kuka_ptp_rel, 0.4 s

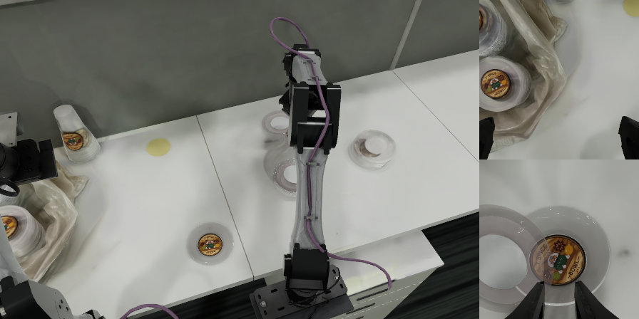R joints -21 142 126 -66 7 36, 472 -415 66, 8 -16 -98, -85 -53 1, 22. L joints 12 75 91 -78 6 11, 283 250 317, 46 0 -89, -1 -100 0, 90. Camera -221 4 855, 60 -20 -78, -32 -95 0

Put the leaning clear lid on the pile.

R: PTP_REL {A1 0.27, A2 0.70, A3 -0.79, A4 1.49, A5 0.04, A6 0.27}
R: GRIP(21.9)
